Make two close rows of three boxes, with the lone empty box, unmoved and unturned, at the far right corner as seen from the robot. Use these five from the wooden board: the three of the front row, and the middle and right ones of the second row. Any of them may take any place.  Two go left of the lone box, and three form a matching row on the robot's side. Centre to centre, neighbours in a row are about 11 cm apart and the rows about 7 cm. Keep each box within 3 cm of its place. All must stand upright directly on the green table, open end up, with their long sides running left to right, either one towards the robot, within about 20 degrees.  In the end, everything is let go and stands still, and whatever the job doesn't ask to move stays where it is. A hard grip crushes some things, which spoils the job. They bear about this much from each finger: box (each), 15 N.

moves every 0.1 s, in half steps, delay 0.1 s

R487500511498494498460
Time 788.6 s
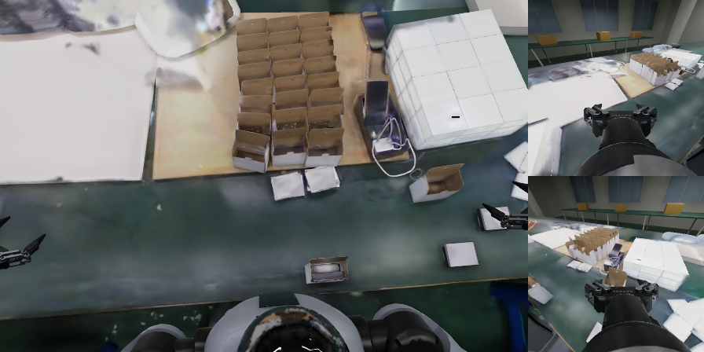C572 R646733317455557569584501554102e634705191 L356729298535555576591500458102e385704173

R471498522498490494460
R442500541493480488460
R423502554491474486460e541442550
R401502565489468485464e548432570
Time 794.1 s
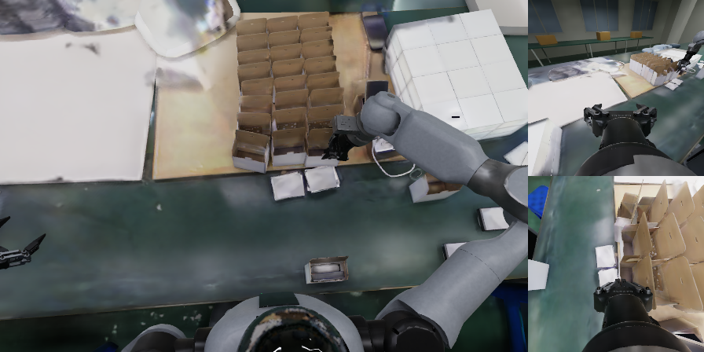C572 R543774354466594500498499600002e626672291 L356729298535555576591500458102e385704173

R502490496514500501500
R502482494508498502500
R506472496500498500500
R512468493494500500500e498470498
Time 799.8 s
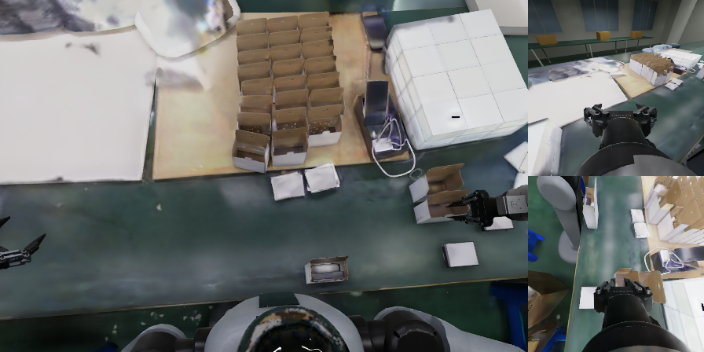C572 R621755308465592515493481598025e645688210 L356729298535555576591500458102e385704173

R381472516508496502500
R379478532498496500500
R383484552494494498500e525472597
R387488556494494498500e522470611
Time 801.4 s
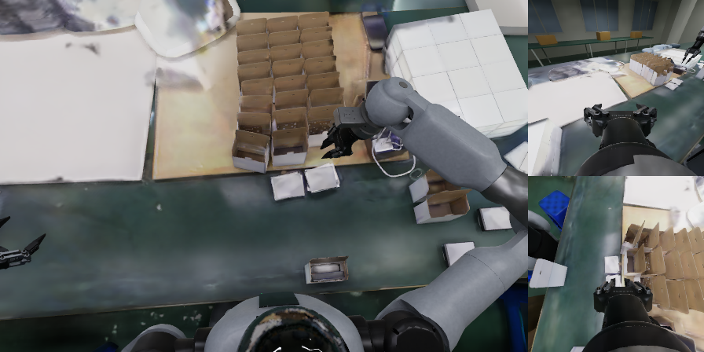C572 R535748351466594498488497599025e627672289 L356729298535555576591500458102e385704173

R446500535e445468551
R461498524e458464532
R491500516
R496500506
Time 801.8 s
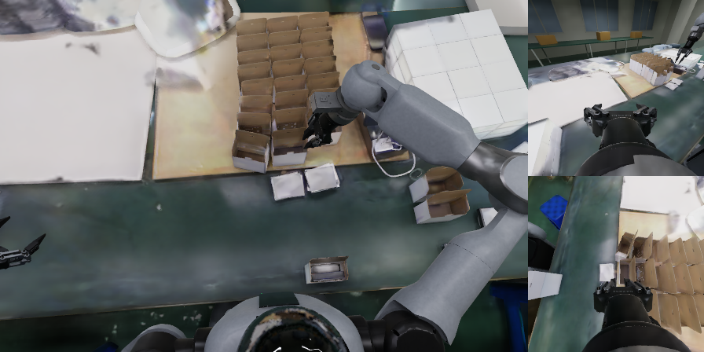C572 R527748356466594496488500599025e618669298 L356729298535555576591500458102e385704173

hold
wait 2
R492522500498502500500
R484544501
R476576495
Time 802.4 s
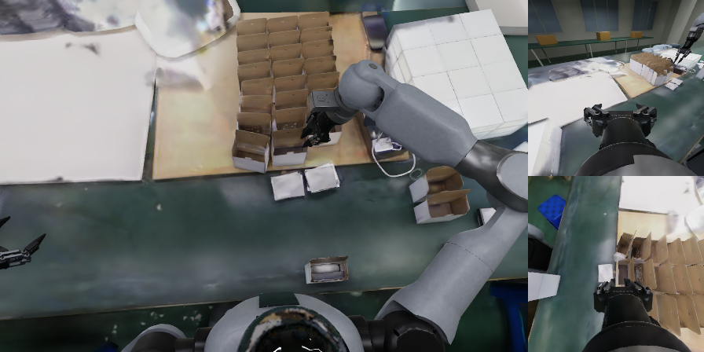C572 R526750357466594497489499599025e617669299 L356729298535555576591500458102e385704173

R470594494e473520523
R469590490e471514524
R478578491
R482558495
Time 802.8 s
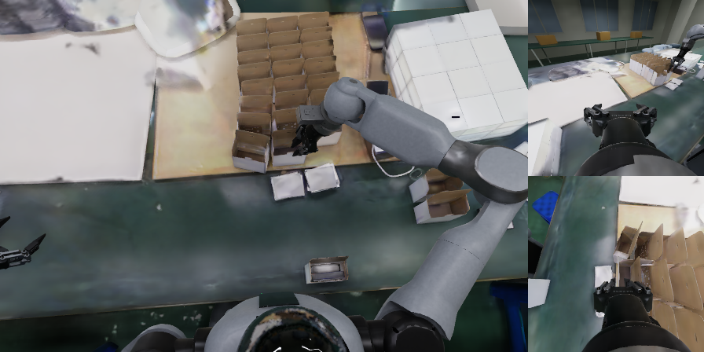C572 R519768356466594497489500599025e612673304 L356729298535555576591500458102e385704173

R486546493
R492524496498502500480e484486509
R498510498498502500480e486472507
R504502506502500498487
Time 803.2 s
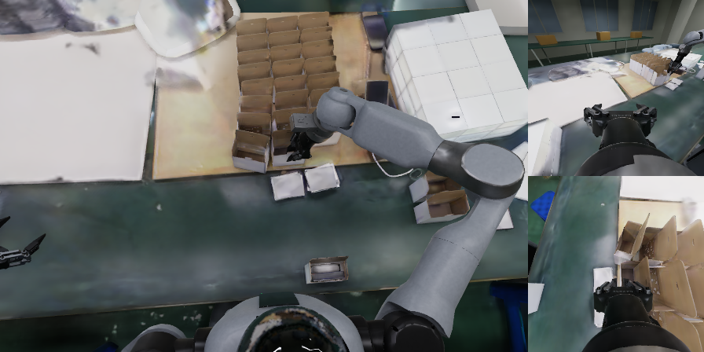C572 R517774355465594495490501599012e610675305 L356729298535555576591500458102e385704173

R502500502
hold
hold
R502500500508500500500
R502498500514498499500
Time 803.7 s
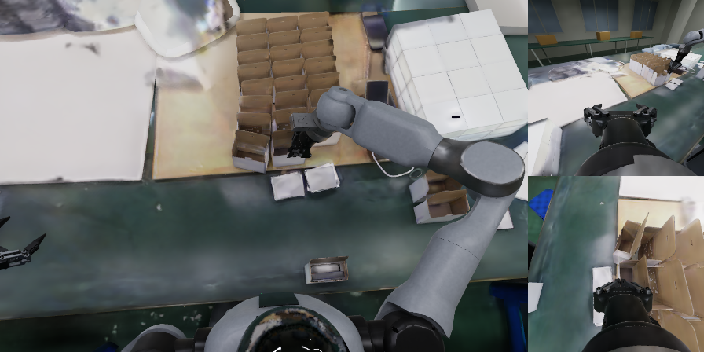C572 R517774356466594497490500599002e609672305 L356729298535555576591500458102e385704173

R504490496512498501500
R502482496510500501500e511472487
R506474492502500500500e502460492
R509468486494498498500
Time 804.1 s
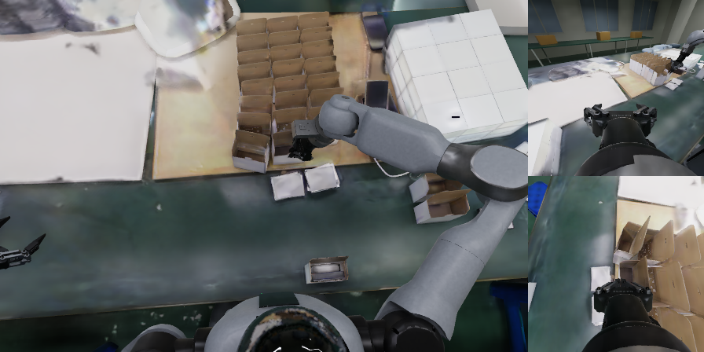C572 R518772355465594504490493599002e612670303 L356729298535555576591500458102e385704173

R509472486488500499500
R509476489488500499500
R506488496494500498500e490476503
R502496502e492480502
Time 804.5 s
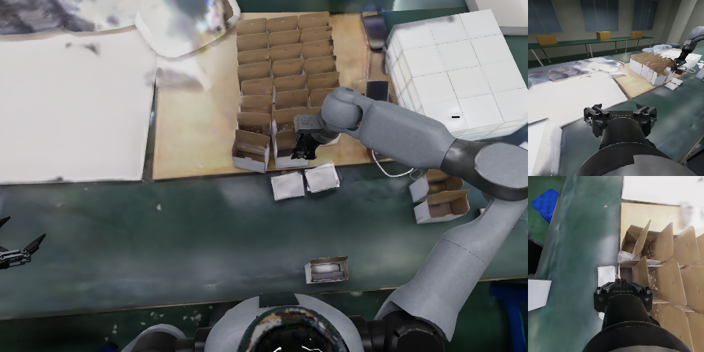C572 R519767352466594496489500599002e612665303 L356729298535555576591500458102e385704173

hold
hold
hold
hold
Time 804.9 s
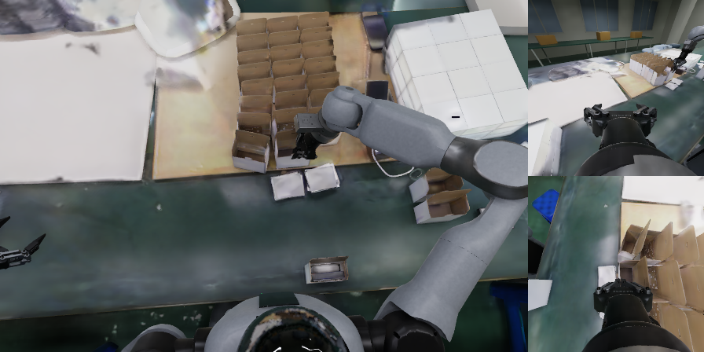C572 R520767352467594496489500599002e611663302 L356729298535555576591500458102e385704173

R516498495
R533498488500500502500
R567500477
R588502465
R606502458e567484430
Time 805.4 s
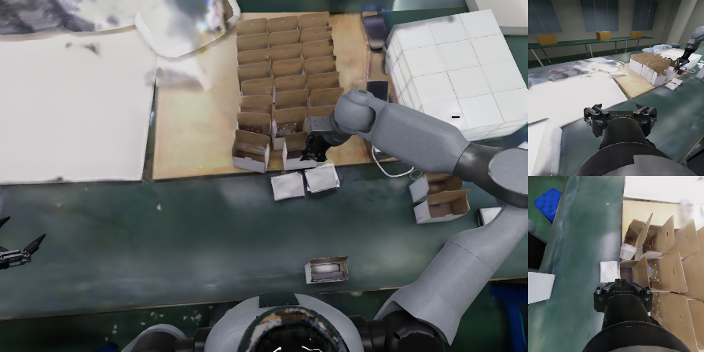C572 R531767349466594497489499599002e619662295 L356729298535555576591500458102e385704173

R612500456e566486422
R616500456498502500500
R614500456
R614502456
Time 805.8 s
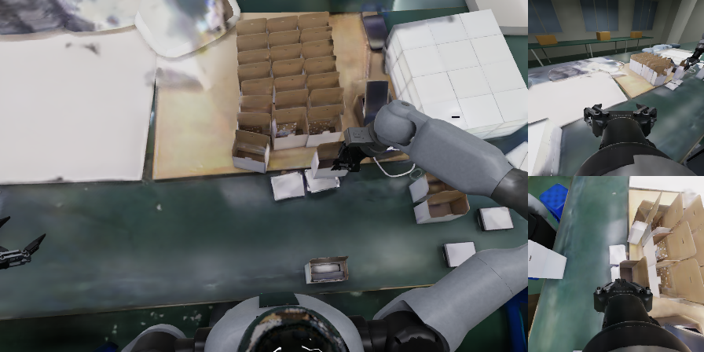C572 R555767340466594496489500599002e633662279 L356729298535555576591500458102e385704173

R612500456500504500500
R612500456
R610500456
R608506460
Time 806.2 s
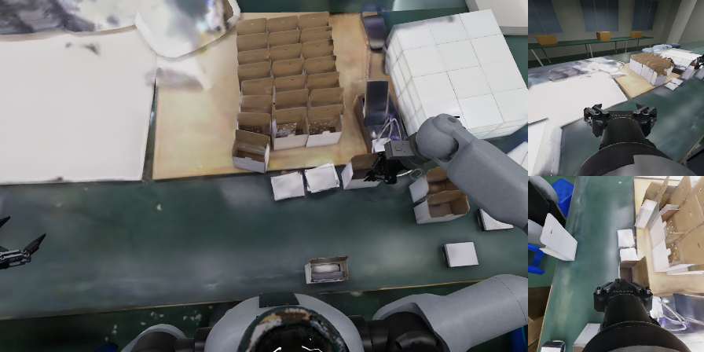C572 R575767333466594496490500599002e642667262 L356729298535555576591500458102e385704173

R606512462
R591522469
R577532474
R551534481
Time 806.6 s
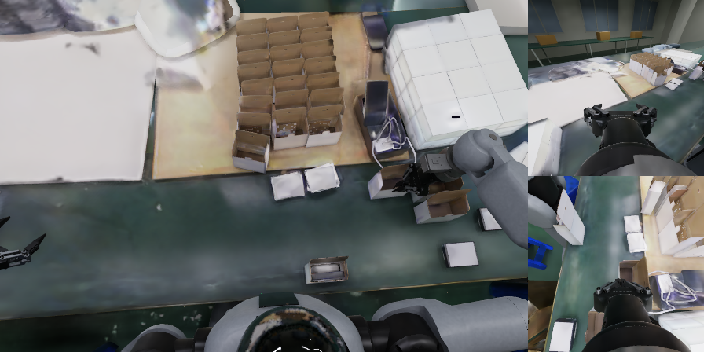C572 R595770326466594497490500599002e647675247 L356729298535555576591500458102e385704173

R531534486
R514528493
R506524494
R502514496498500500523
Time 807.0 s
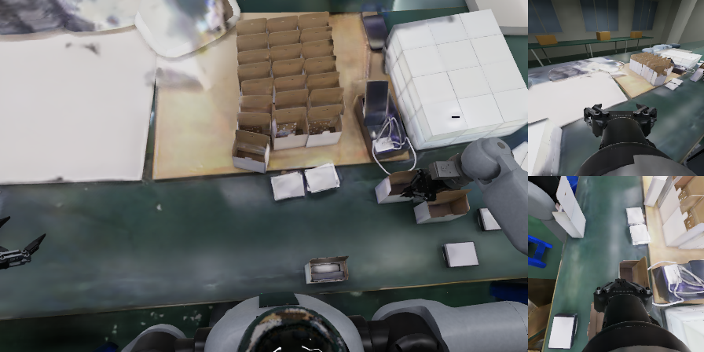C572 R600776324465594497491500600002e648677244 L356729298535555576591500458102e385704173

R502506498498500500523
R502502500500500500518
R500502498500500500505
hold
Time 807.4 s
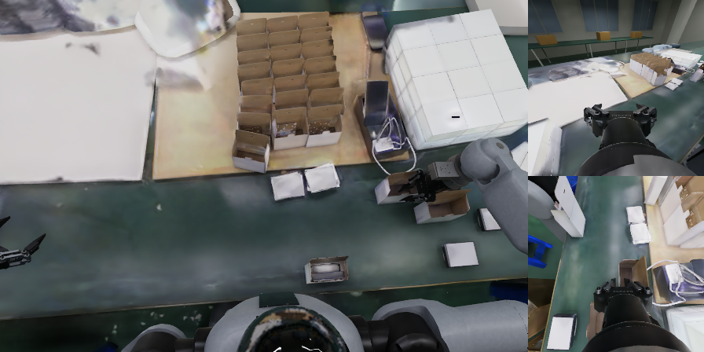C572 R601777324465594497491500600024e648677244 L356729298535555576591500458102e385704173

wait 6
R502478500
R502458500
R496424506
R490402507
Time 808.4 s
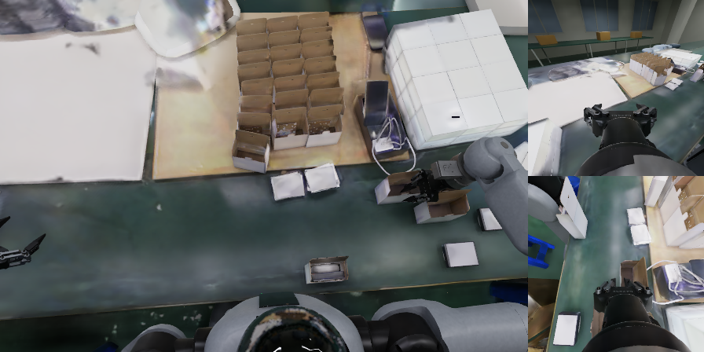C572 R601772323466594495491502600024e648678242 L356729298535555576591500458102e385704173

R454408506
R420426502
R398446511502494498500
R396456533502494498500
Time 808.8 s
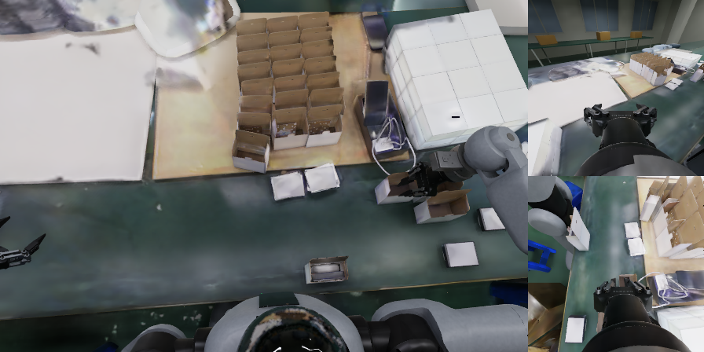C572 R590756323465594497492501600024e647676244 L356729298535555576591500458102e385704173

R407468567
R421480590500496498500
R436488609
R444492617500496498500
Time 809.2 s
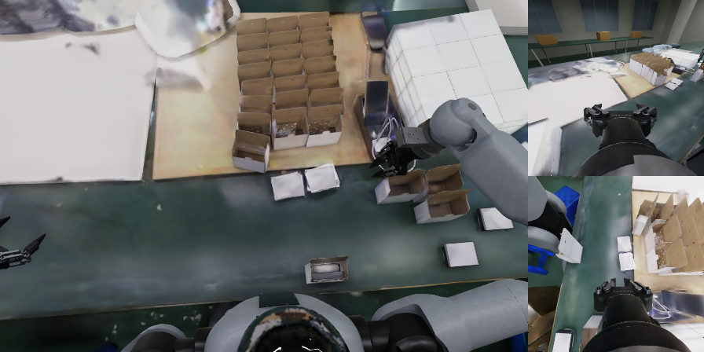C572 R571750337466594496489500599024e640663263 L356729298535555576591500458102e385704173

R448494621e420456618
R446494623e414470611
R454494613
R457494600502498500500
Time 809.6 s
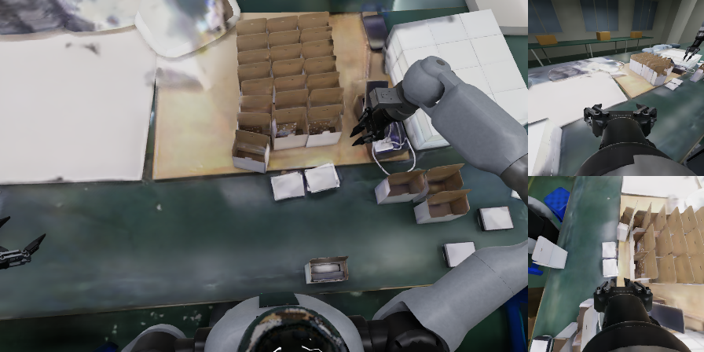C572 R559749363466594495488501599024e624655288 L356729298535555576591500458102e385704173

R468494574
R477496551
R489496525
R494496508
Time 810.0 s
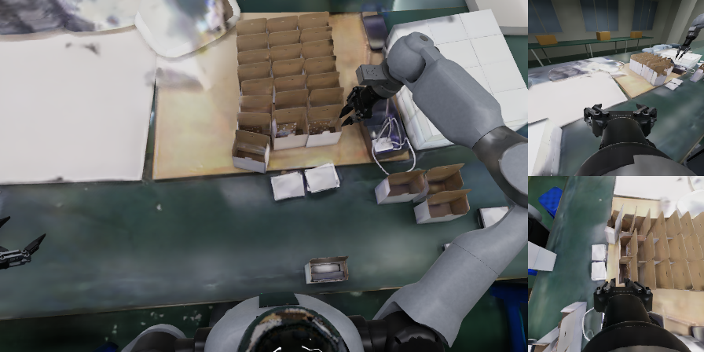C572 R554749374467594496487500599024e615655297 L356729298535555576591500458102e385704173

R498496502
R498496500
R498498500
hold
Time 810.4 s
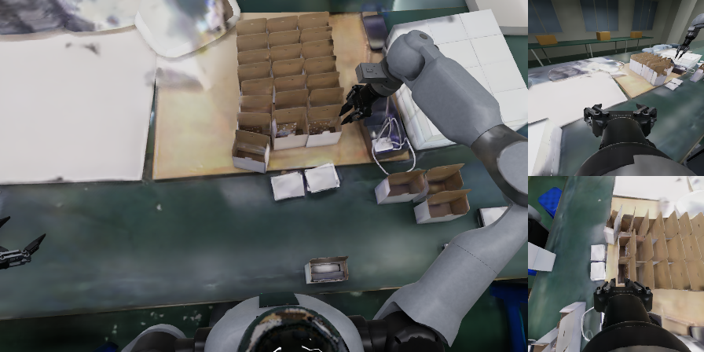C572 R554748374466594496487500599024e614656298 L356729298535555576591500458102e385704173

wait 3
R490522497
R482542495
R471574487
R467590488
R469590486
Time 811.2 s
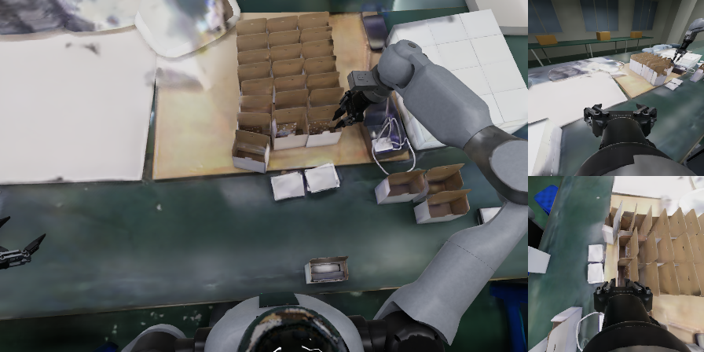C572 R550758374466594497487499599024e613659300 L356729298535555576591500458102e385704173

R475578489
R484558493
R488546495
R496524498498502500481
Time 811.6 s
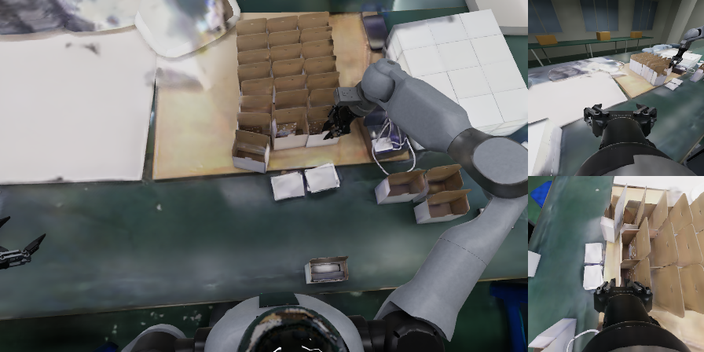C572 R545772372466594496486500599024e611665303 L356729298535555576591500458102e385704173

R500512500498502500481
R504502502500502498487
hold
hold
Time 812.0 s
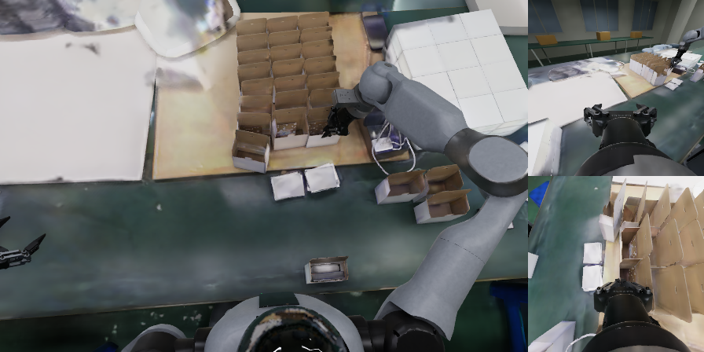C572 R544774372466594495488501599002e610666304 L356729298535555576591500458102e385704173

hold
hold
R504500502508500500500
R506500504514500501500
R506492498512500501500
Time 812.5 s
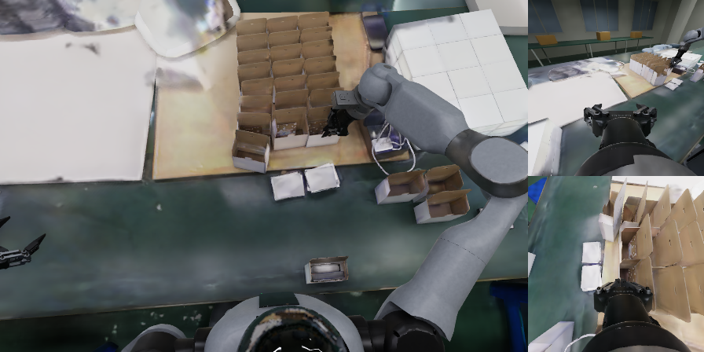C572 R544774372466594499487497599002e611665303 L356729298535555576591500458102e385704173

R504484496508500502500
R506474494500500502500
R514470491494500500500
R516470493490500499500
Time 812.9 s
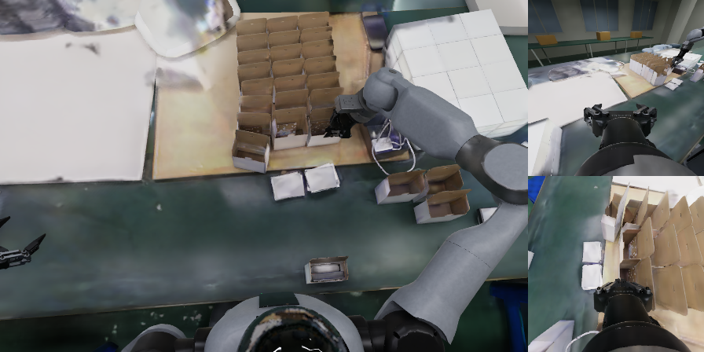C572 R546771371465594501487494599002e615664300 L356729298535555576591500458102e385704173

R516474495488500499500
R508486500494500498500
R504496504
hold
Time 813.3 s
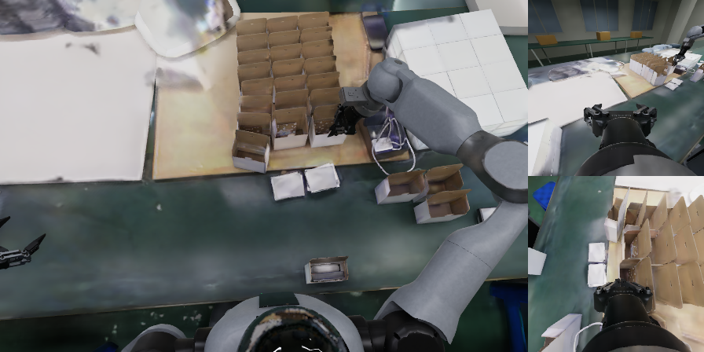C572 R548767369466594496487500599002e614662300 L356729298535555576591500458102e385704173

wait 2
R507500484
R514500467
R523498437
R526498417
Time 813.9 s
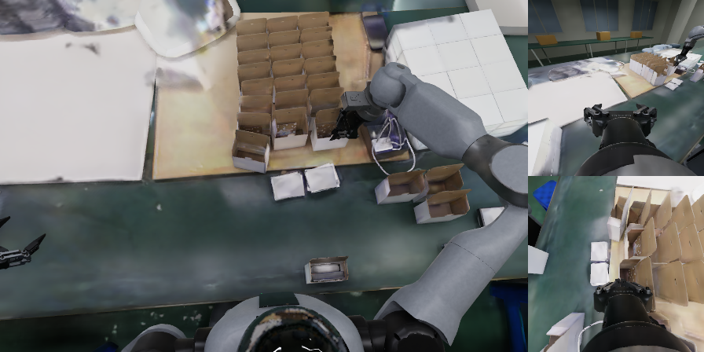C572 R550767365467594496487500599002e618661296 L356729298535555576591500458102e385704173

R525498393498502502500
R520500381
R518500375
R514498375
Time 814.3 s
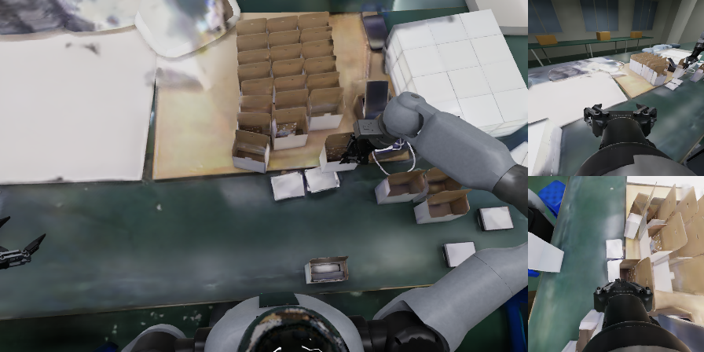C572 R556767341467594496488500599002e632662279 L356729298535555576591500458102e385704173

R514496377500502502500
R516496377
R522498379
R528498380498502502500
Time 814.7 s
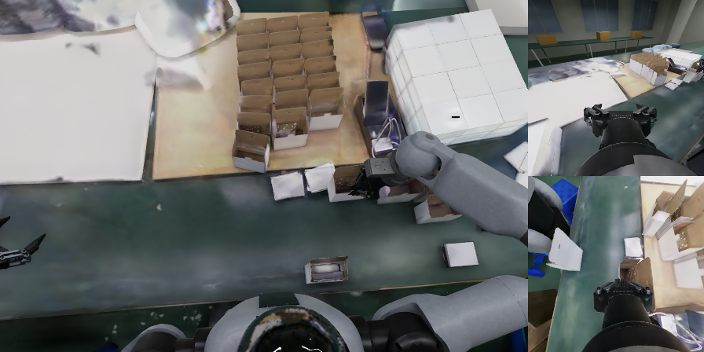C572 R561767321467594497490499599002e642667260 L356729298535555576591500458102e385704173

R545496396
R557496409
R577496446500504506500
R593496473502504506500
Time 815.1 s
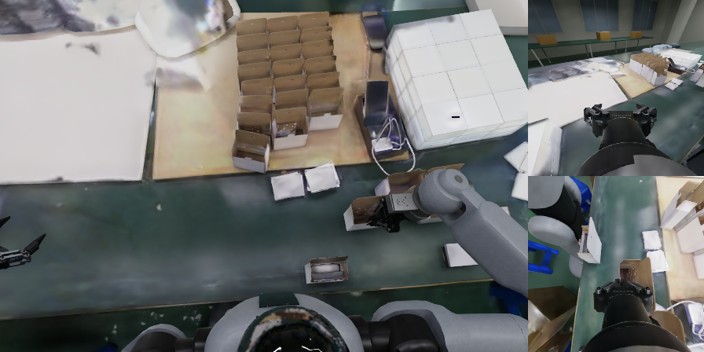C572 R573767300467594495489501599002e648686232 L356729298535555576591500458102e385704173

R607502511e489528436
R607512525e499486476
R596524531
R580534530
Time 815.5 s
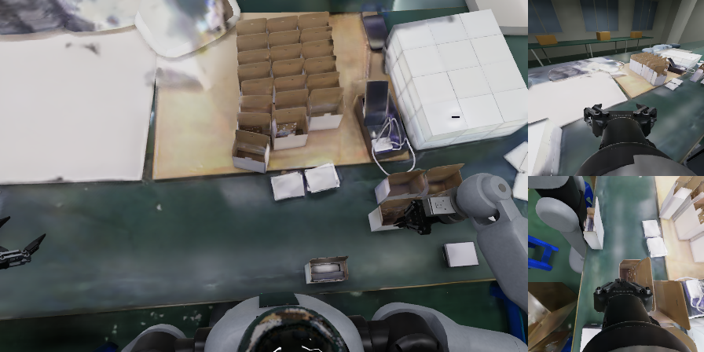C572 R595769302466594497490499600002e646694219 L356729298535555576591500458102e385704173

R549536521
R531536510
R512526501e505476512
R506520500e505476510
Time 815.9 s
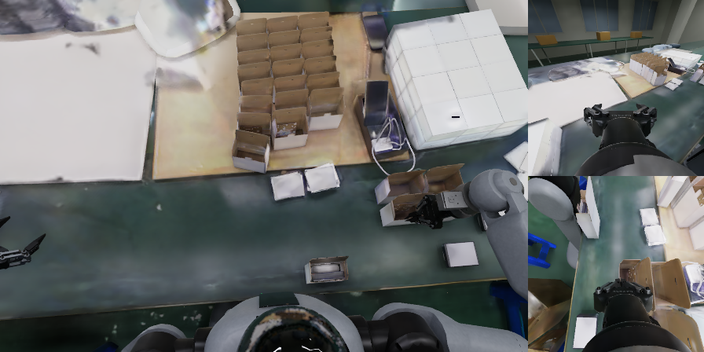C572 R602775305466594498491499600002e647692221 L356729298535555576591500458102e385704173

R502510498498500498523
R502504500498500500523
R500500502500500500517
R502500500500500500505
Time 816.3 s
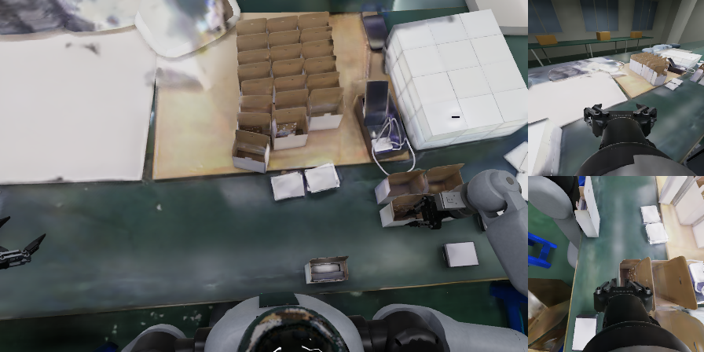C572 R602777305466594497491500600022e647689222 L356729298535555576591500458102e385704173

hold
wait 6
R502480500504500500500
R502462502508500500500
R496432506516500501500
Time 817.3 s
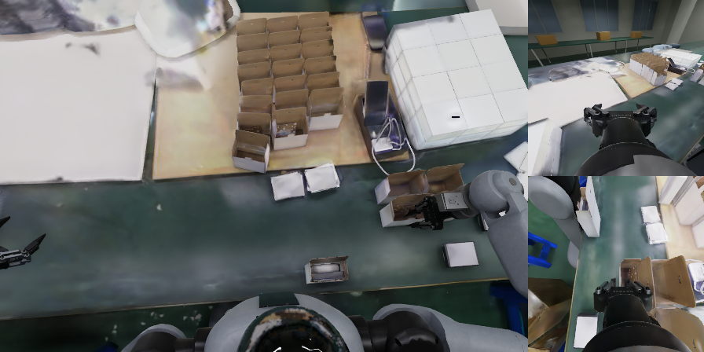C572 R603775305466594498491499600024e647690220 L356729298535555576591500458102e385704173

R492412504520500503500
R462414504522502503500e488510453
R434426501522500501500e492494464
R406446503518498499500
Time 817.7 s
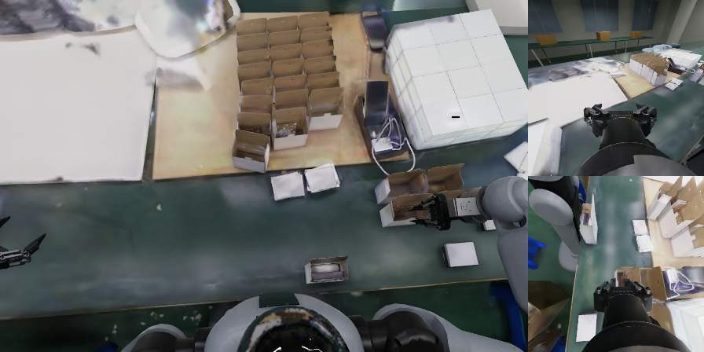C572 R598759306465593511493486599024e645694212 L356729298535555576591500458102e385704173

R391458514518498501500
R390470538508496500500
R395478559498496496500
R408488579492494494500
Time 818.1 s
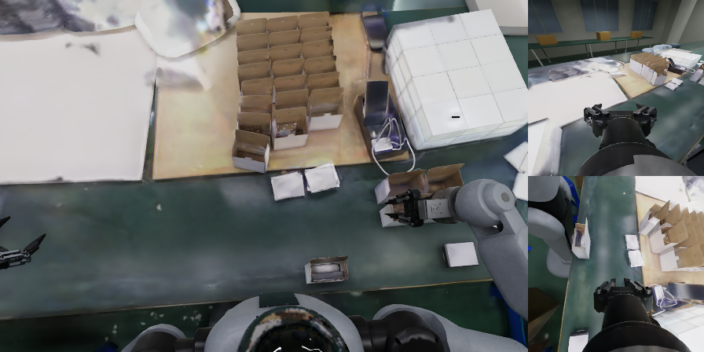C572 R575751313465592517493479597024e646688223 L356729298535555576591500458102e385704173

R416494586492496494500
R425496594492498494500
R425500594490498495500
R429500598492498492500
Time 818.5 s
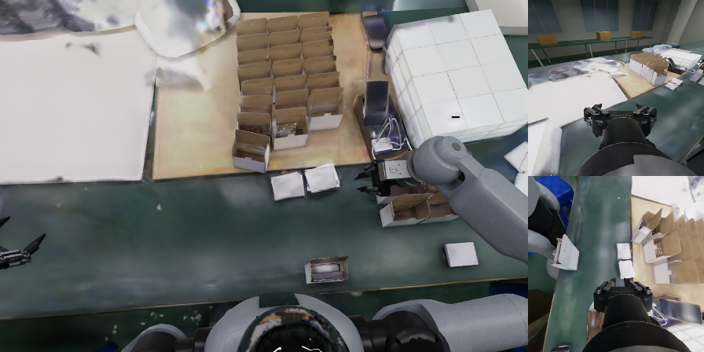C572 R560749328467594511490485598024e645675253 L356729298535555576591500458102e385704173

R427498598492498492500
R425496598492500494500
R425498600492500494500
R425498600492500496500
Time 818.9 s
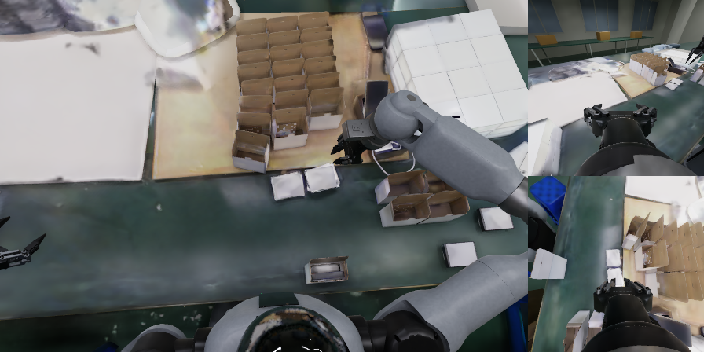C572 R545749347471595504489492599024e631665282 L356729298535555576591500458102e385704173

R423496600492500496500
R433496590494500496500e394470586
R440496579494500496500e397470569
R465498562498502494500
